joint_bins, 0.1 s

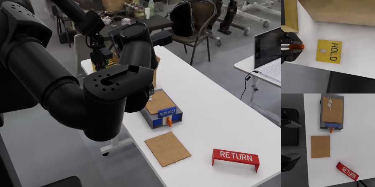R joints -59 -66 59 -131 -155 30 -89, 360 -201 283, 27 0 -96, 0 -100 0, 61. L joints 80 116 40 -103 33 35 -31, 367 397 41, 2 0 -100, -98 -19 -2, 12. Camera 39 -869 761, 34 75 -56, 91 -42 0

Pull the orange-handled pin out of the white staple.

128 128 128 128 128 128 128 143 131 130 129 130 129 127 129 12
